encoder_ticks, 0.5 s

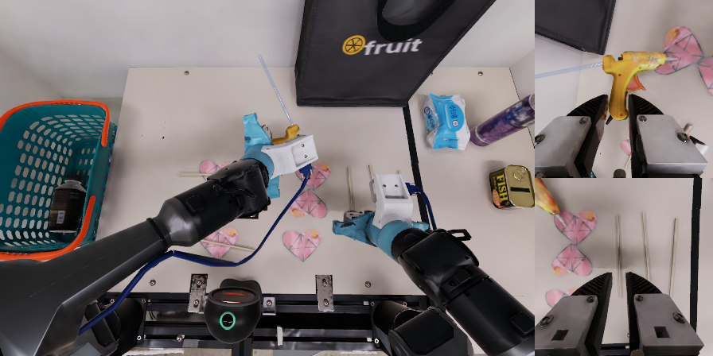R joints 25 64 -29 -14 42 36, 211 -224 51, 35 0 -94, 0 -100 0, 22. L joints -53 107 -74 38 37 -1, 360 -25 85, 59 -15 -79, -79 -28 -54, 32. Camera 143 -25 585, 28 1 -96, 1 -100 -1
2335,2776,1716,1889,2526,2458,22,1442,3271,1200,2479,2473,2039,32

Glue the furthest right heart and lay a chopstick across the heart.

2335,2776,1716,1889,2526,2458,22,1442,3257,1192,2480,2466,2044,0
